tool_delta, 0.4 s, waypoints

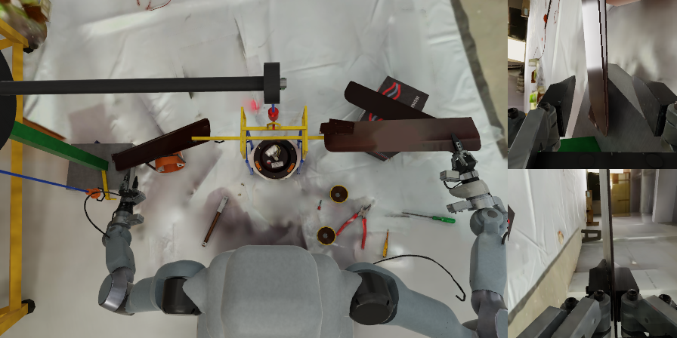R 576 1127 320, -24 1 97, -1 -100 0, 3. L -631 1471 263, -3 37 93, 27 90 -35, 49. Camera 1591, -6 98 19, 100 6 0

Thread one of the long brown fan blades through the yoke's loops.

R500500502500501500497 L500500500500500500501
